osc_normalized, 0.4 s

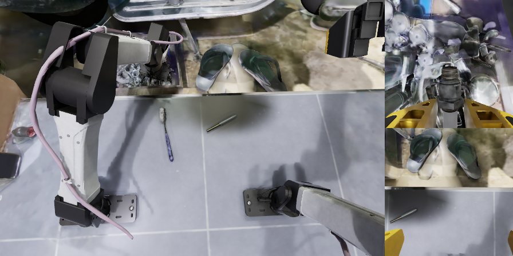R 270 -293 479, 48 0 -88, 2 -100 1, 94. L 487 121 79, 34 8 -94, -21 -96 -16, 22. Camera 55 5 719, 30 -3 -95, -4 -100 2

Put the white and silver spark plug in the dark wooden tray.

[0.000, 0.000, 0.000, 0.000, 0.000, 0.000, -1.00, 0.004, 0.001, -0.002, 0.001, -0.001, -0.002, 1.00]
